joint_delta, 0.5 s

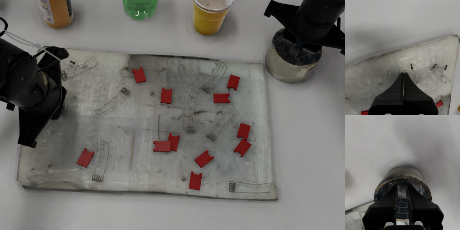R joints 6 131 -100 -1 60 36, 466 -254 35, 10 1 -100, -47 -88 -5, 14. L joints -26 109 -57 4 26 -105, 343 142 27, 26 -12 -96, 93 -23 28, 0. Camera -3 4 710, 44 -6 -89, 0 -100 7

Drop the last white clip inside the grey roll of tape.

R500493500498503502499 L503512512496502501500
